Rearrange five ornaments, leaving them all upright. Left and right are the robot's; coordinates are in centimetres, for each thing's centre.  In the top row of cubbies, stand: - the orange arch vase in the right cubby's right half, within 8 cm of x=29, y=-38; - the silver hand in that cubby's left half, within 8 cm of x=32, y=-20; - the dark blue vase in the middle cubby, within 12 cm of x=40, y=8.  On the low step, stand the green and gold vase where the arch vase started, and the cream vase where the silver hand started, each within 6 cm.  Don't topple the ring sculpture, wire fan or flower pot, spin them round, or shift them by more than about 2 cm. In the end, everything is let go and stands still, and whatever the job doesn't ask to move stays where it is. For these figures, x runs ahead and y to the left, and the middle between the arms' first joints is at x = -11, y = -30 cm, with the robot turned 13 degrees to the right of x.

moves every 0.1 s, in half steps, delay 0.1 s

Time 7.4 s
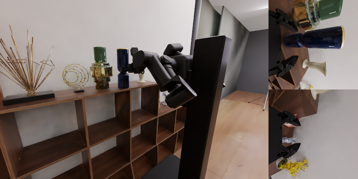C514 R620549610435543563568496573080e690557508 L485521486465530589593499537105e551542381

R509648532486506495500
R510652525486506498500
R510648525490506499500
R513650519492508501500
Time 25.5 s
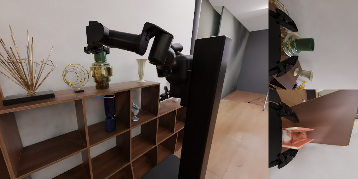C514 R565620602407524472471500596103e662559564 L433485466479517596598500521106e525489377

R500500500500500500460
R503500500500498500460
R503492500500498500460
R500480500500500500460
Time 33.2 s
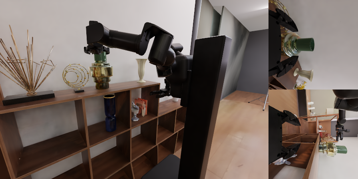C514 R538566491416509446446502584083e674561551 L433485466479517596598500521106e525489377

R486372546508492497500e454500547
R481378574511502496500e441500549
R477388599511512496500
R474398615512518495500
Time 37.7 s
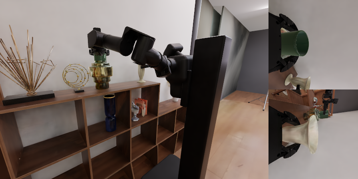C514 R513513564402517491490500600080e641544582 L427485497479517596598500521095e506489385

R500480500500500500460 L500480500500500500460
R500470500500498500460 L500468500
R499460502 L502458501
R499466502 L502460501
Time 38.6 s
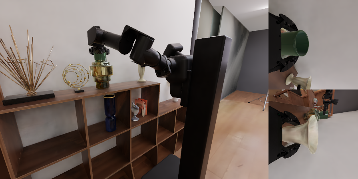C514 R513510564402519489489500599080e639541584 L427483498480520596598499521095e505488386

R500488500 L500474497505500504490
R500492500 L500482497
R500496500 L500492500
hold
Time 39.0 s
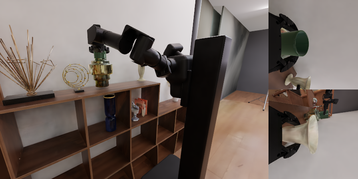C514 R513509564402518490490500599080e639541584 L427480498479518596598500521095e505488386

hold
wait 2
R515498513500504500490 L512498508
R529496528 L524498518500504500490
R559498560500510500490 L549498538500510500490
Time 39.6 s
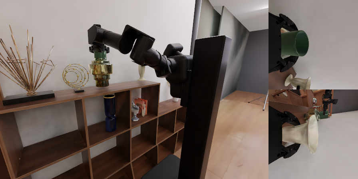C514 R516507566402518490490500600080e644541583 L429480499480518596598500520095e505488386

R581498584500514500490 L563502552500512500490
R595502598500516500490 L584502568498516499490
R602506602500518500490e604502463 L591504572498516499490
R605516605500520497490e595510452 L596502576499518502490
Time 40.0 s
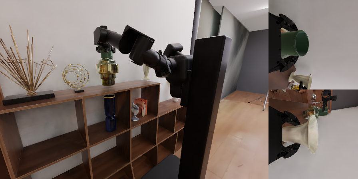C514 R534506583401516500500500600080e661540579 L444479511488517598599500512095e503489387

R603520604498520499490 L596504576499518502490
R602534602498520499490 L594502574498518499490
R602546599498520499490 L596506573498518499490
R595568588497520497490 L596506573499518502490
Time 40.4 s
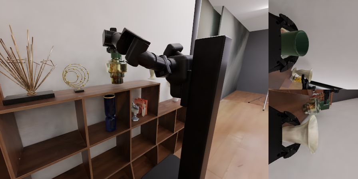C514 R554511603402517512512498599080e676545567 L463478526500517599600500500095e497492392

R592584580496520499490 L596506573499520502490e440534551
R584600568496518499490 L596504573498520499490e432542566
R578608560496518499490 L597500571500520500490
R572620555496518499490 L597500569502520501490
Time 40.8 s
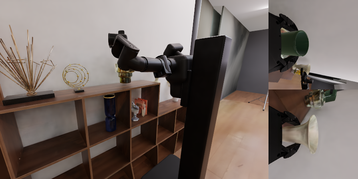C514 R571528619405516526526498597080e683554550 L482479541512518598599500488095e486498404

R569624549496516499490 L595508567500520500490
R564628542493516499490 L583514557499518502490
R561630540493516499490 L570514548500516500490
R558632537494514500490 L540520533499510502490
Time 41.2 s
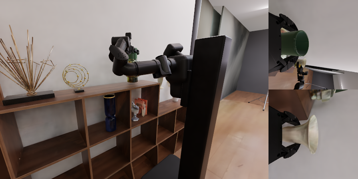C514 R585551629409517537538499593080e685560535 L498480552524517596597500476095e477506419

R556632536496514499490 L524524521499506502490
R555634535496514499490 L511524512e500500500
R555632535494514500490 L506522511
R552634535494512500490 L502518504
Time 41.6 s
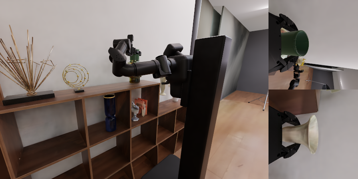C514 R597577638413517547547499588080e681565528 L502484555527518595596500473095e475507422

R549632535497512500490 L499508504
R542626531499512502490 L499506504
R536622529496512502490 L499506504
R523594520496508502490 L499506504
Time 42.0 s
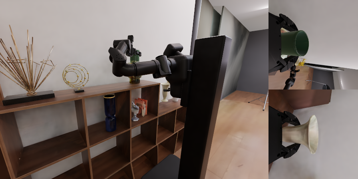C514 R607603644418518554555499584080e675569528 L502484555527518595596500473095e475507422

R511566512 L499506504
R502538507 L500504503
R499526504
R496510502
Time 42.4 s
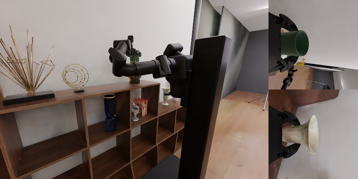C514 R609612646418517555556500583080e670571531 L502484555526518595596500473095e475507422

R497504500
R497504497
R497504497
R497504497
R497504497
R498504499
R500504497
R500504497
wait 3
R501502498500500500518 L500500500500500500514
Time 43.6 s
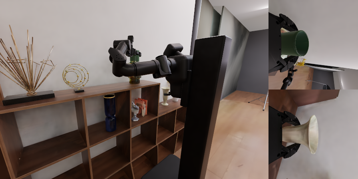C514 R608612646418517555556500583080e670571532 L502484555526518595596500473095e475507422

R501502498500500500518 L500500500500500500512
R519502487500500500516 L498502487500500500510
R537502476500502500508 L495522475494500500506
R556502466 L487518451
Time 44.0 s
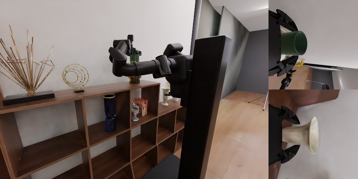C514 R610613644418517555556500583096e671571530 L501482554526515595596501473105e477506419

R561500458 L483518435
R548486439500496500500 L473520415493498502500
R529470422502492501500 L472522404492500501500
R513452397502486501500 L468526400493498499500
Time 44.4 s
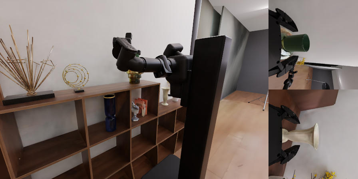C514 R620609632416516552553500585097e679567519 L497481536528516595596502472106e492495398

R506442378502482504500 L465524400494496498500
R494434376502482504500 L470520413494496498500
R485430381502482504500 L474516427
R463418391502480504500 L481514449
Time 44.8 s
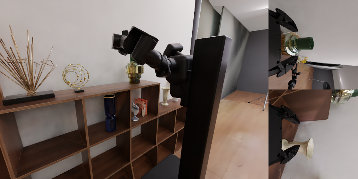C514 R619598611410513542543500590097e686560505 L493482520527517595596502472106e508488384

R448414404502482504500 L485512466
R431408418503482505500 L492514482
R421408429502482507500 L495514493
R414404441503482508500e528464501 L498512499
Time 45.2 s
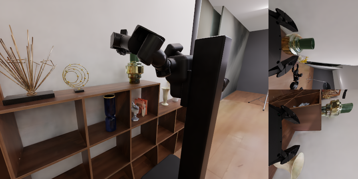C514 R605578591405508529529501596097e693550496 L491483514527517595596502473106e514488381

R408404447505482507500e528470517 L498512499
R402406449503480505500 L498512499
R399404454502482507500 L498512499
R398402462502482507500 L498510499
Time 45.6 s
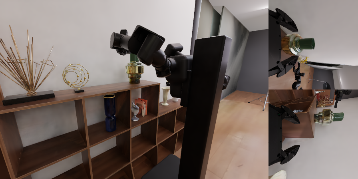C514 R588561582402504519519501598097e696547499 L490483514527517595596501473106e514488381

R396400465503482508500 L498508499
R397400463505482507500 L500506500
R398398462505482507500
R401394461503482505500
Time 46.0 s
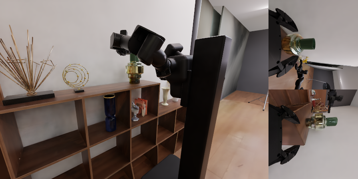C514 R565540574400499506506502600097e695550519 L490484514526518595596500473106e514488381

R402392460505484504500
R408390457507484504500
R410388454506484502500
R418390457507486501500
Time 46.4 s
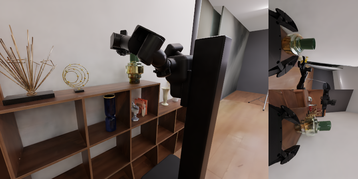C514 R545520566400498496496504600097e686550548 L490484514527518595596500473106e514488381

R425392461507486501500
R432398462506488500500
R436400460507490498500
R442396457507490498500
